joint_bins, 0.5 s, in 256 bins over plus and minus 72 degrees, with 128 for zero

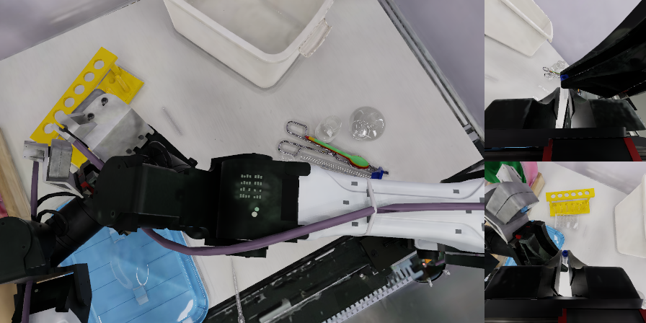R joints 58 108 110 -44 26 22, 310 82 266, 72 34 -60, 42 -91 -1, 11. L joints -12 82 38 42 64 -45, 284 75 226, 24 -97 -2, -66 -18 73, 21. Camera 156 9 757, 18 -10 -98, -47 -88 1

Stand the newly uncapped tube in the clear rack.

120 118 111 145 104 123 0 128 127 127 128 128 128 0
